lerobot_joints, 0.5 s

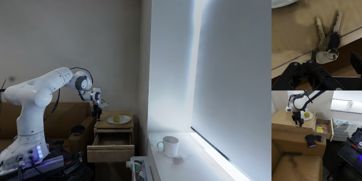R joints 19 66 13 -64 -15 127 -71, 667 350 218, -2 -2 -100, -97 -24 3, 66. Camera -200 -848 732, 79 60 -13, 61 -79 2
{"j1.pos": 19.4, "j2.pos": 65.6, "j3.pos": 13.0, "j4.pos": -63.9, "j5.pos": -14.6, "j6.pos": 126.8, "j7.pos": -71.3, "grip.pos": 74}

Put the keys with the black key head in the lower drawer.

{"j1.pos": 18.7, "j2.pos": 67.4, "j3.pos": 13.9, "j4.pos": -62.0, "j5.pos": -15.4, "j6.pos": 127.9, "j7.pos": -72.4, "grip.pos": 73}
